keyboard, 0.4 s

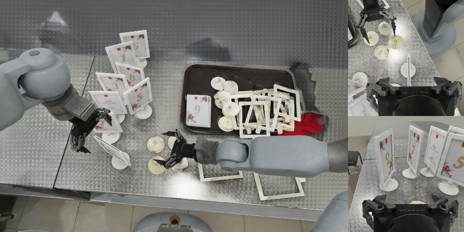R -64 816 273, -82 50 27, 30 -4 95, 102. L -227 661 244, 15 99 -9, -50 0 -86, 102. Camera 920, 0 90 44, 100 0 0

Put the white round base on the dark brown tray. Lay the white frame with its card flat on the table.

R> a46 f20 s40 k1 q4
